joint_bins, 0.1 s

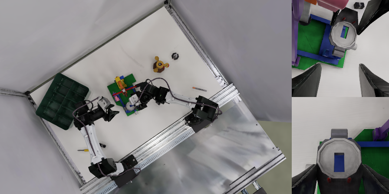R joints 34 97 56 3 -44 -27, 293 15 124, 10 89 -45, 99 -11 0, 58. L joints -9 107 94 -70 62 59, 326 115 207, -9 -89 -46, -93 -9 36, 47. Camera 205 -15 1425, 6 -4 -100, -56 -83 0

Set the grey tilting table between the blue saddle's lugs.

128 129 127 131 128 128 50 128 128 128 128 128 128 142
